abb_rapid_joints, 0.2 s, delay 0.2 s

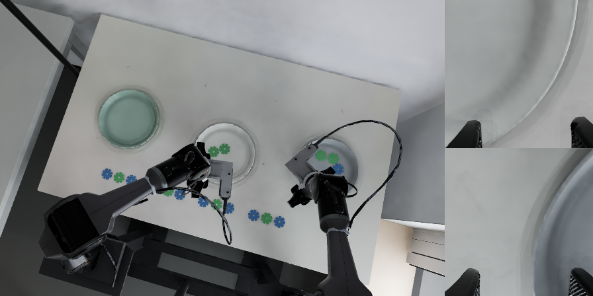R joints 9 105 -63 2 53 -47, 323 -235 54, -1 1 -100, 82 -57 -1, 43. L joints -41 108 -76 -3 57 40, 282 57 54, 0 -1 -100, -98 -20 0, 43. Camera 224 -37 986, 15 6 -99, 29 -96 -1
T_ROB_R: MoveAbsJ [8.6,105.3,-63.4,1.8,53.4,-47.1], vmax, fine, tool0;
T_ROB_R: g_MoveTo 42.9;
T_ROB_L: MoveAbsJ [-41.3,107.9,-76.0,-3.4,57.5,40.2], vmax, fine, tool0;
T_ROB_L: g_MoveTo 42.7;

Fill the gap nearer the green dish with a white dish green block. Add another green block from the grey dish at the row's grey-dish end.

T_ROB_R: MoveAbsJ [0.9,120.0,-89.8,0.9,64.6,-50.0], vmax, fine, tool0;
T_ROB_R: g_MoveTo 43.0;
T_ROB_L: MoveAbsJ [-37.9,121.2,-101.4,-3.1,68.8,30.0], vmax, fine, tool0;
T_ROB_L: g_MoveTo 42.9;
